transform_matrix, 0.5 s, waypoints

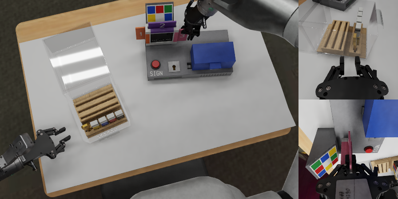R 518 -193 136, 7 30 -95, -98 20 -1, 4. L 324 235 66, 30 -89 -34, -95 -32 0, 22. Camera 116 32 1058, 24 -7 -97, -27 -96 0
right matrix: -0.192 -0.979 0.069 0.518 -0.931 0.204 0.305 -0.193 -0.312 -0.006 -0.950 0.136; gripper: 0.004
left matrix: 0.110 -0.946 0.305 0.324 -0.322 -0.324 -0.890 0.235 0.940 0.000 -0.340 0.066; gripper: 0.022

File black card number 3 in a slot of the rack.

right matrix: -0.194 -0.979 0.069 0.506 -0.930 0.206 0.304 -0.248 -0.312 -0.006 -0.950 0.136; gripper: 0.000
left matrix: 0.111 -0.946 0.304 0.324 -0.322 -0.324 -0.890 0.235 0.940 0.001 -0.341 0.066
